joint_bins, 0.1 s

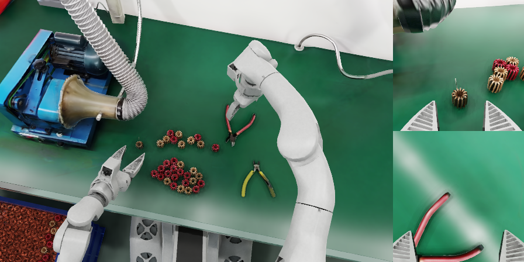R joints 29 -14 -118 -49 77 -72 36, 604 -173 61, 2 2 -100, 64 -77 0, 113. L joints 112 19 -17 -154 -18 56 -15, 421 209 48, 77 -28 -58, -34 -94 0, 62. Camera 58 -17 1287, 34 1 -94, 3 -100 1

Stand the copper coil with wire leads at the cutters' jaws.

130 126 127 122 127 130 130 240 128 128 128 128 128 128 128 132
